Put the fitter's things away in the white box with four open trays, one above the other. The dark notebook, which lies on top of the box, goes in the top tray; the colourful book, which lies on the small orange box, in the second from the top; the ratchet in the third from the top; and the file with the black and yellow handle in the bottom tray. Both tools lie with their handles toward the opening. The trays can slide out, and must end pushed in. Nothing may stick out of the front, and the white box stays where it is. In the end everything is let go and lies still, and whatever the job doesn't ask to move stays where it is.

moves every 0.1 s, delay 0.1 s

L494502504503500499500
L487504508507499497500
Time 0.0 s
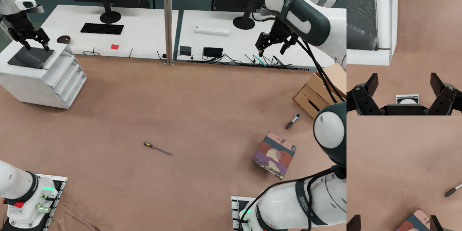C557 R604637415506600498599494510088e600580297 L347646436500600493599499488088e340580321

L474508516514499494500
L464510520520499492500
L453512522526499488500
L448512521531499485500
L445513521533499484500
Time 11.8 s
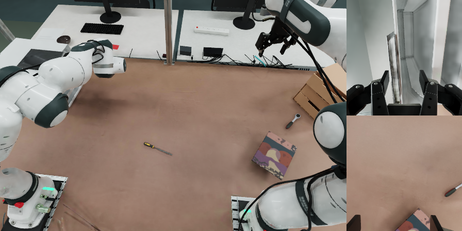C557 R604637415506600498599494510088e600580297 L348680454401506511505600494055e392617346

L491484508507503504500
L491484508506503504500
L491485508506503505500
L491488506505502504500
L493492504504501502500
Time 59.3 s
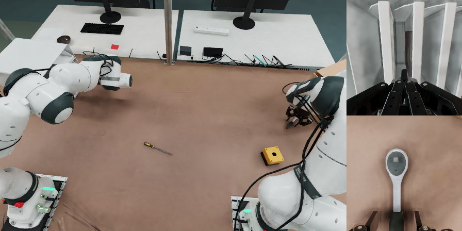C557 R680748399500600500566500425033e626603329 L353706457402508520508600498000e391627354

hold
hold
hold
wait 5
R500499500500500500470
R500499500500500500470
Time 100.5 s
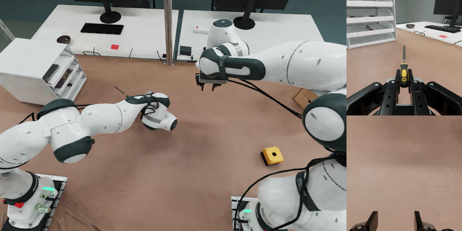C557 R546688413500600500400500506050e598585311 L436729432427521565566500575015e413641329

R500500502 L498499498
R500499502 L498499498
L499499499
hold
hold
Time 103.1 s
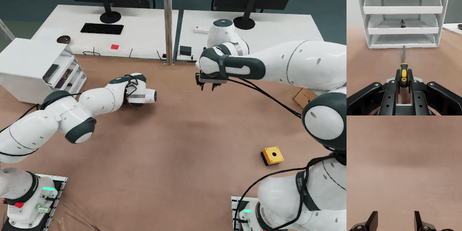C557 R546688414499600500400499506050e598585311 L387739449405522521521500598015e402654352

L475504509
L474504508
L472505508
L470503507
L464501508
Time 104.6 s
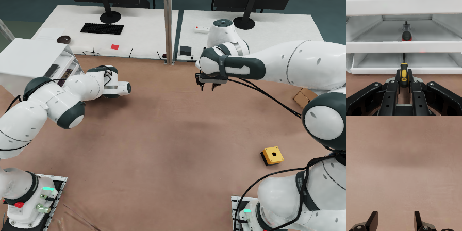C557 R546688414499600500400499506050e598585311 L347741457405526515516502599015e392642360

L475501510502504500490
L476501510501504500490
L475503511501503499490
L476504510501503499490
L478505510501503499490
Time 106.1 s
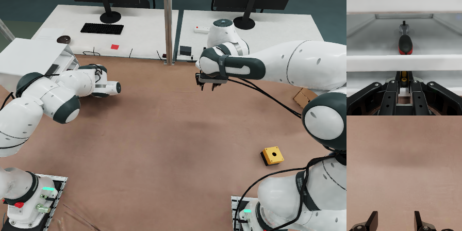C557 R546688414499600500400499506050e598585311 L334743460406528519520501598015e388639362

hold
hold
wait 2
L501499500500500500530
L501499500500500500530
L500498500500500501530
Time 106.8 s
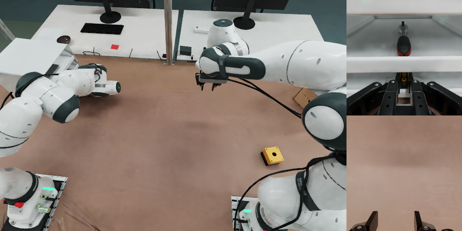C557 R546688414499600500400499506050e598585311 L334742461406528519520500598025e388639362

L500498499500499501520
L500498499500499501508
L500497499
L509494497
L518492495
L530488492
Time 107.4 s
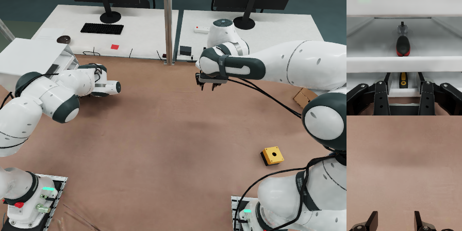C557 R546688414500600500400500506050e598585311 L336742461406529519520500598045e388638361

L539485491
L545484490
L547485489500500502500
L552488488499500501540
L557490486499501501540
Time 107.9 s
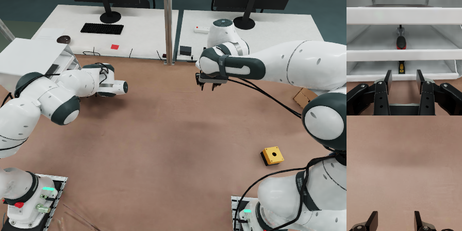C557 R546688414500600500400500506050e598585311 L351736459407528523524499597046e392636357

L569490484499502502540
L580490482498504502529
L586490482498505502516
L588491482498506503500
L578493484498505503500
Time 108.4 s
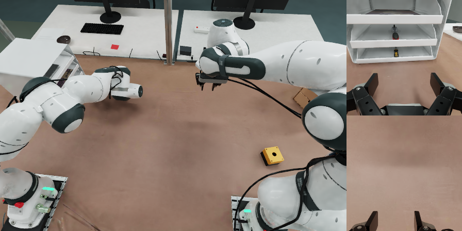C557 R546688414500600500400500506050e598585311 L380731454409526533533497594087e399636350

L569497486497504503500
L555502489497502503500
L546505491497501503500
L534508493497500502500
L526509494497499502500
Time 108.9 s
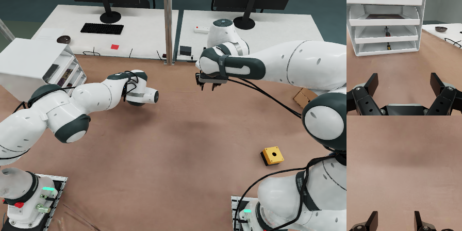C557 R546688414500600500400500506050e598585311 L402727451412525541541497591087e404639345

L516509494497498502500
L509509494496497502500
L505510494496497502500
L504510493496496501500
L503509493496496501500
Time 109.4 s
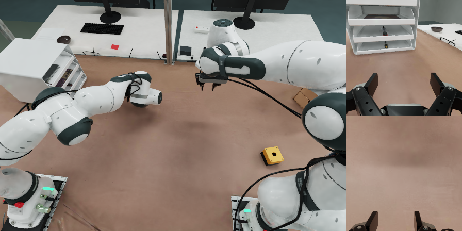C557 R546688414500600500400500506050e598585311 L405727451412524542542497591087e405642344

L503509493496496501500
L504508496498498501500
L504505500
L504501502
L503497502
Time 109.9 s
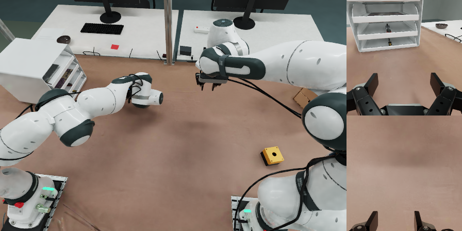C557 R546688414500600500400500506050e598585311 L405730449411525538540501592087e406645344

L503495501
L501496500
L499497499
L498499499
L498500498
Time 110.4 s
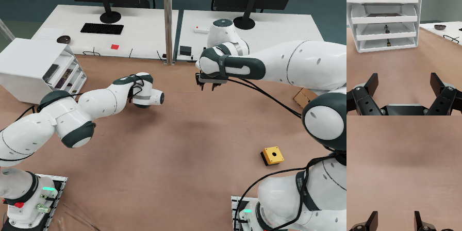C557 R546688414500600500400500506050e598585311 L406729449411524539540500592087e406646344

L498500498
L498500498
L498500498
L498500498
L498500498
L498500498
L498500498
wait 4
L502501500
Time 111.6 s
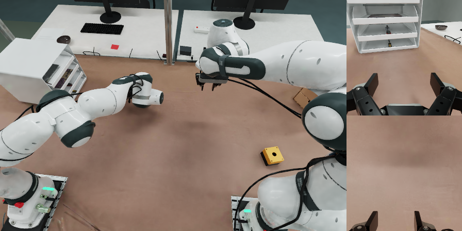C557 R546688414500600500400500506050e598585311 L405729449411524538539501592087e406645344

L502502500
L502503501
L501503501
L501502501
L500502502
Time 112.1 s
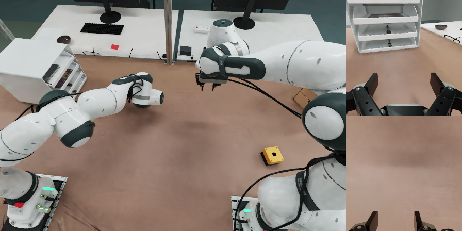C557 R546688414500600500400500506050e598585311 L406729449411524538540501592087e406645344

L500501502
hold
hold
hold
hold
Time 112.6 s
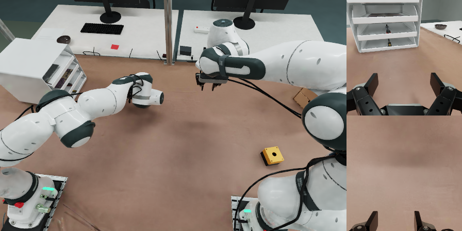C557 R546688414500600500400500506050e598585311 L406729449411524539540500592087e406645344

hold
hold
hold
hold
hold
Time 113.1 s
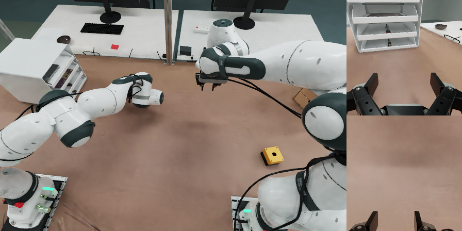C557 R546688414500600500400500506050e598585311 L405729449411525538540500592087e406645344

done
